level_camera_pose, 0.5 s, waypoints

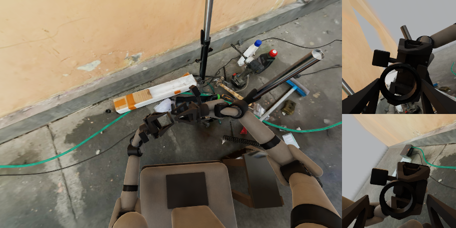R 41 538 156, -98 -2 -21, -14 80 58, 71. L 14 549 143, 84 -46 29, 50 41 -76, 50. Camera 946, 4 96 29, 100 -4 0
R510635289402498479486580558071 L503637286584454529550541424050

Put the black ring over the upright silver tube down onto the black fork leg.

R508635288402498479486580558072 L503637286584454529550541424008
